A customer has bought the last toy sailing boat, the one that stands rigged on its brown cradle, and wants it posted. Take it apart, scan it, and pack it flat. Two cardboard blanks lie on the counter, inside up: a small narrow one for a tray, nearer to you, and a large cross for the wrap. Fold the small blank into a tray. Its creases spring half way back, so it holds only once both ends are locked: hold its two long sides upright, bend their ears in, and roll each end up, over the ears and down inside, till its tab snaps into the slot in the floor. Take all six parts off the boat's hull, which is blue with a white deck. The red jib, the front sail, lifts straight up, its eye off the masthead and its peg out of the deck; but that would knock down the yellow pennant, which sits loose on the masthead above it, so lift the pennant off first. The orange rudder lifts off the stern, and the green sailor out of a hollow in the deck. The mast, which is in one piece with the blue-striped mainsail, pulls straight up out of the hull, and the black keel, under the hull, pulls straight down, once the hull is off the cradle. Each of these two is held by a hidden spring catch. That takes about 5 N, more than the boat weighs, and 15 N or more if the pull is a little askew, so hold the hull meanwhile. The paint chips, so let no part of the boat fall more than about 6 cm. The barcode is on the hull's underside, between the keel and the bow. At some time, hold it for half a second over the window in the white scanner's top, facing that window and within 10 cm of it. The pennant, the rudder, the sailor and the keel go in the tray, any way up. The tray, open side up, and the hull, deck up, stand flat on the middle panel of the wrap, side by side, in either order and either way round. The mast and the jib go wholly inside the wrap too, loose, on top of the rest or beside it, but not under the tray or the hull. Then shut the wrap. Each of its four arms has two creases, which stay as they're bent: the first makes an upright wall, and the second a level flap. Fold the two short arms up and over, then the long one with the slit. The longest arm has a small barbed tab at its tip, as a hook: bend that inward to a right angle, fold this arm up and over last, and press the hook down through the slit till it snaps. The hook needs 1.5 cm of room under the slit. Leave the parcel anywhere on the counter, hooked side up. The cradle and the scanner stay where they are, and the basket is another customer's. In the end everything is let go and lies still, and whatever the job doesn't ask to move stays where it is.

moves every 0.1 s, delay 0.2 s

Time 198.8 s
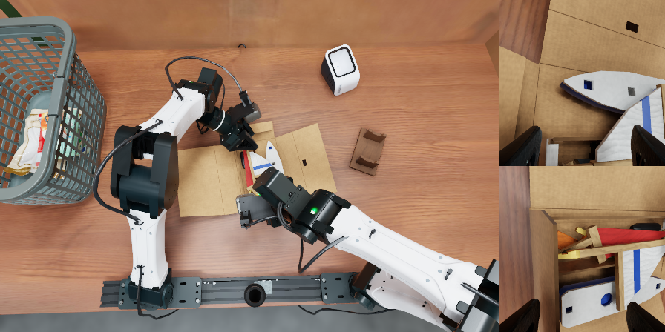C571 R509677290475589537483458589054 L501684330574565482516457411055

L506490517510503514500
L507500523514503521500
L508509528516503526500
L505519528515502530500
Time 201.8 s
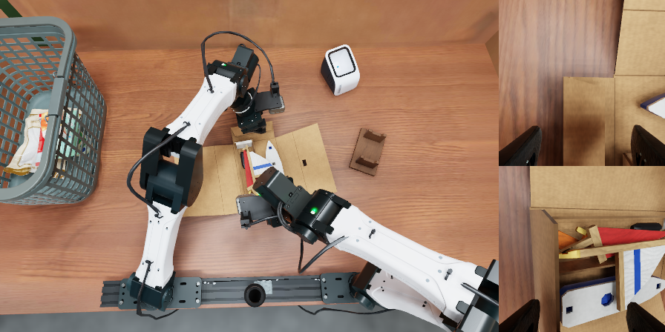C571 R509677290475589537483458589054 L506686346541591501517493402055

hold
L500504499
L500507499
L500511499
L499514499
L498517496
L498520495497500500500
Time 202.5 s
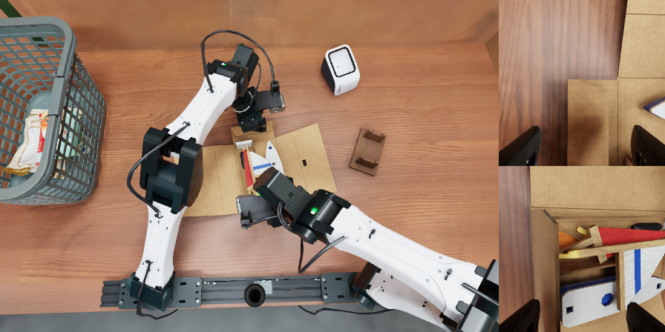C571 R509677290475589537483458589054 L506686347542591502517494402055

L497520495497500500500
L497520496497500500500
L497517495497500500500
L497514496
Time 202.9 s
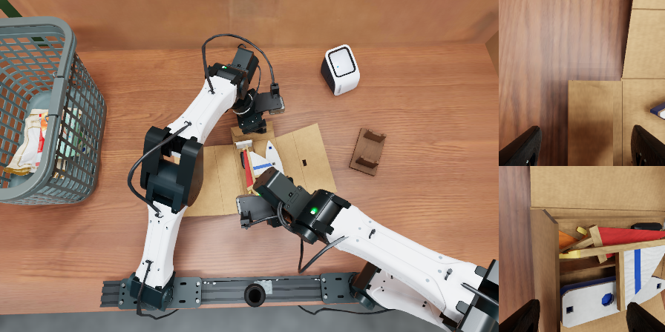C571 R509677290475589537483458589054 L506689347542591502517494402055

L497512496
L498511496
L498511496
L497511496
L498508497
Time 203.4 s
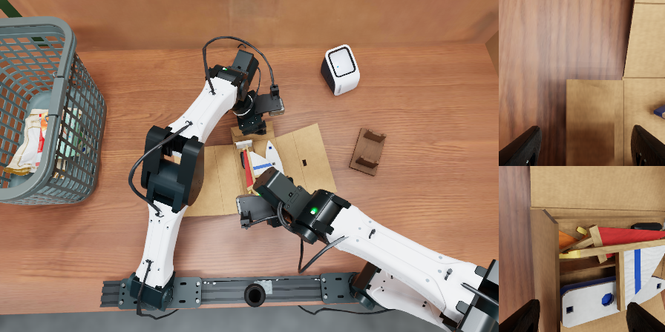C571 R509677290475589537483458589054 L506691346541591501517494402055

L499504498
hold
hold
hold
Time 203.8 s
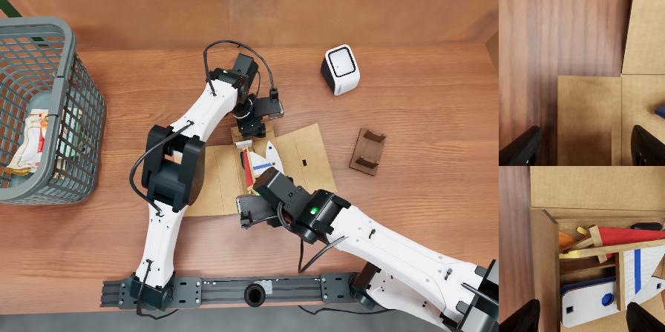C571 R509677290475589537483458589054 L506693345541591500517492402055

hold
L500499501500500500471
L500499501500500500471
L500499501500500500486
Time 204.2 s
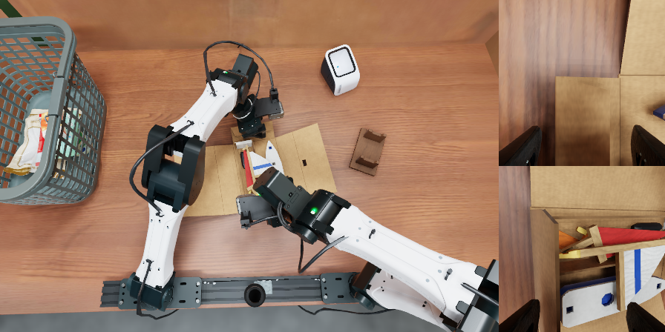C571 R509677290475589537483458589054 L506693345542591499517491402055

L500499500500500500495
L500499501500500500495
L500499500500500500495
L500499501500500500505
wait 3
R500500504
R499499507
R498498509
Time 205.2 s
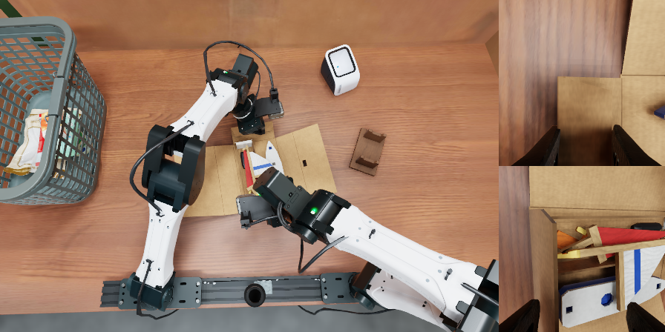C571 R510677290475589537483458589054 L506693345542591499517491402031

R496497510
R494498510
R491499511
R490499513
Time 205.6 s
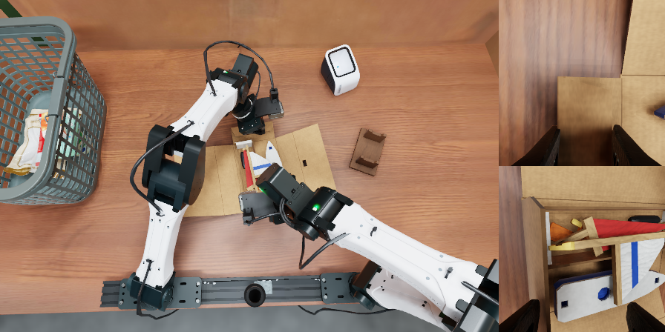C571 R511677291476590538484458589054 L506693345542591499517491402031

R489498514
R489496513
R489494513503500502500
R490493512503500502500
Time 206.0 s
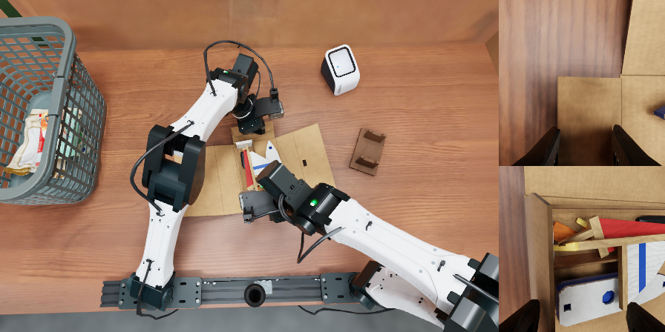C571 R511679292477591535483461590054 L506693345542591499517491402031

R490493512503501502500
R490493513503501502500
R490493512503501502500
R492493511503500502500
R494493509503500502500
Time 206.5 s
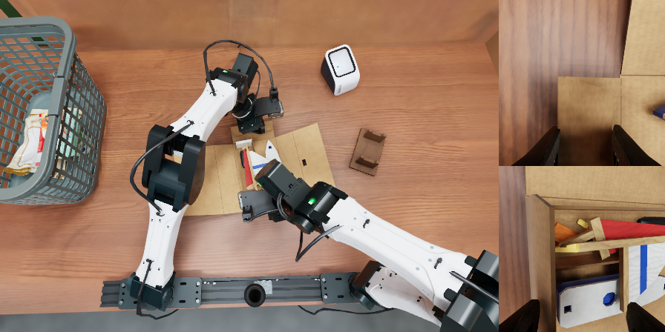C571 R511680292477591534482461590054 L506693346542591500517492402031

R495493507503501502500 L501501497
R496493506503501502500 L502501496
R496493505503501502500 L502501496
R497494505503500502500 L502501496
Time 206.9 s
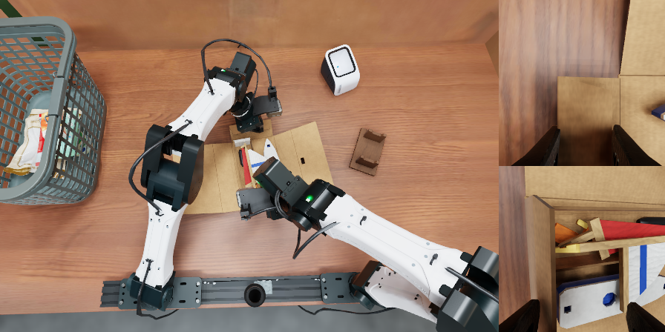C571 R510679293476591535482461590054 L505693346541591500517493402031

R498495504 L502501496
R498495504 L502501496
R500496502 L502501495
R503500499 L502501496
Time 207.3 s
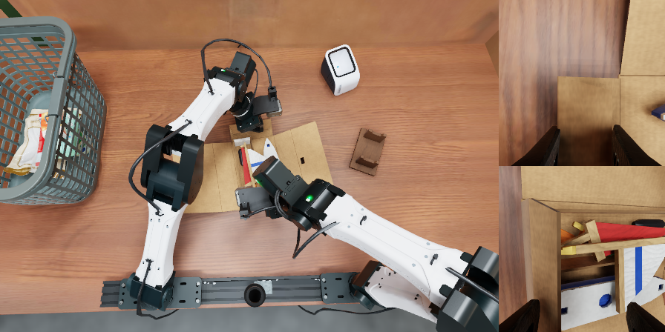C571 R508678294475590536483459590054 L505693347541591501517493402031

R506506494498500497500 L502501496
R506507493497500497500 L502501496
R506507493497500498500 L502501496
R505506493497500498500 L502501496
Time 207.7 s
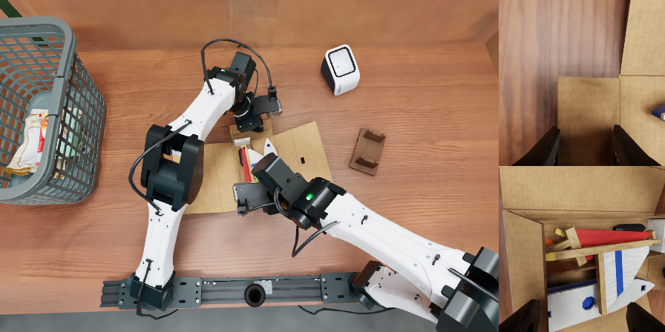C571 R507676297473588540484456588054 L505693347542591501517493402031

R504506493497500498500 L501501497
R503506494 L501501497
R502505495
R501504496
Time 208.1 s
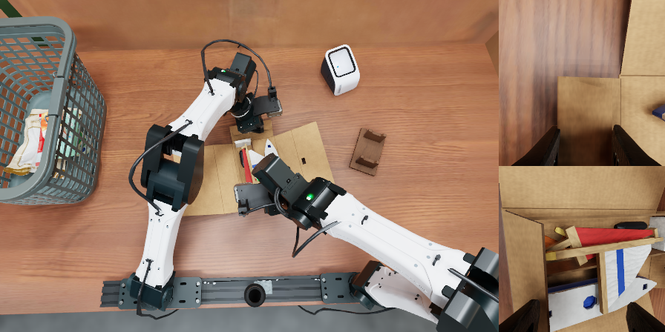C571 R508676296475589539484457589054 L505693346542591500519491402031

R501504496
R501504497
R501504497
R501504497
R501503498
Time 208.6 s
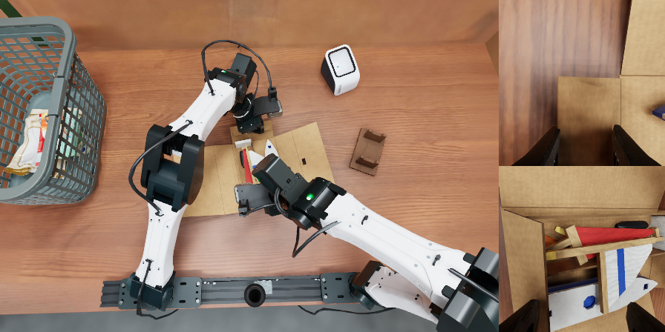C571 R508677296475589538484457589054 L505693346542591500519491402031

hold
hold
R500503500500499500500
R499505502
R498506503
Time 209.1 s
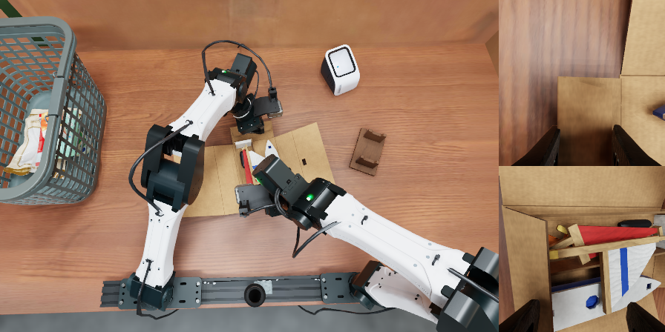C571 R509678295476589538484458589054 L505693345542591499518491402031

R497507504
R497509503
R497511503
R498510503
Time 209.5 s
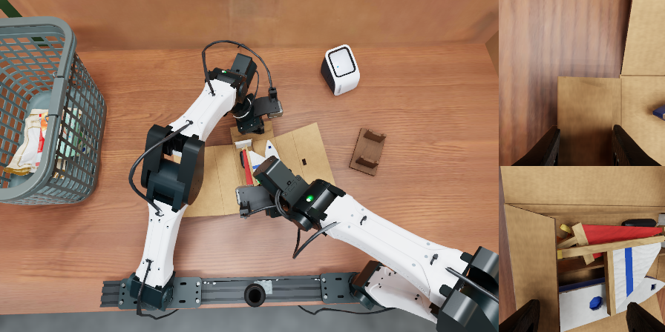C571 R509679295475589538484458589054 L505693345542591499518491402031

R499508502
R499507501
R499507502
R499507502
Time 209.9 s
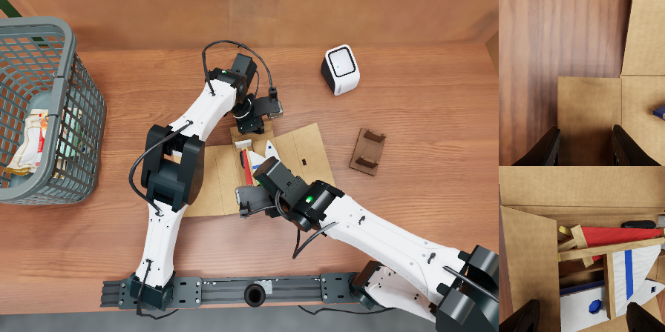C571 R509680295475589538484457589054 L505693345542591499518491402031

R499507501
R500506501
R500504500
R500503500
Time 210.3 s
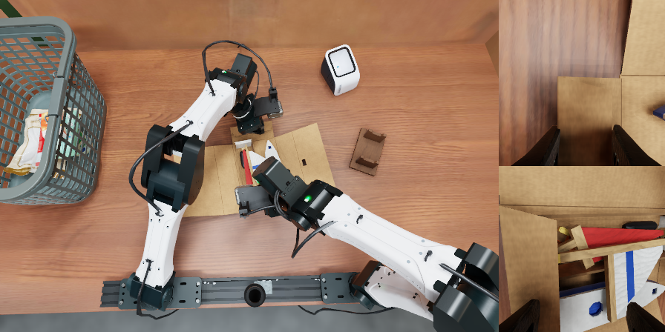C571 R508680296475589538484457589054 L505693345542591499518491402031

hold
hold
hold
hold
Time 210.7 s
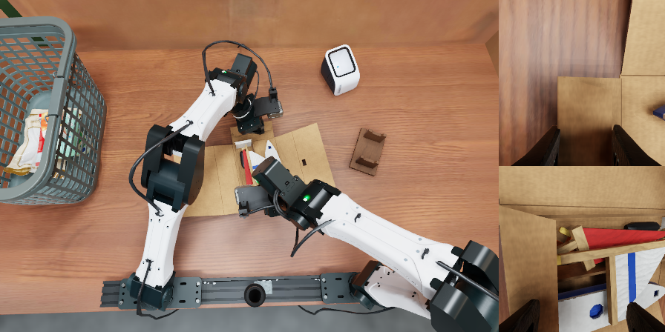C571 R508681296475589538483457589054 L505693345542591499518491402031

hold
R500493500500500500460
R500485501500500500460
R501479504497499505466
